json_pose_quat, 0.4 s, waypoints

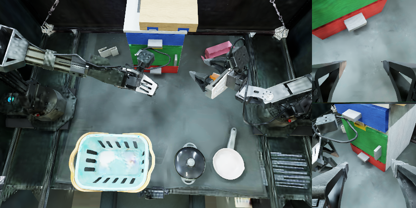R 78 -125 245, 65 68 -33, 69 -71 -12, 64. L 85 59 87, 37 -30 -88, -49 -87 9, 64. Camera -244 3 777, 34 2 -94, 3 -100 -1
{"right": {"position": [0.078, -0.125, 0.245], "rotation": [0.260, -0.769, -0.275, -0.515], "gripper": 0.064}, "left": {"position": [0.085, 0.059, 0.087], "rotation": [0.105, 0.940, -0.237, 0.221], "gripper": 0.064}}

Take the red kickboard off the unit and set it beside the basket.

{"right": {"position": [0.079, -0.125, 0.246], "rotation": [0.261, -0.767, -0.275, -0.518]}, "left": {"position": [0.121, 0.032, 0.084], "rotation": [0.021, 0.920, -0.093, 0.381]}}
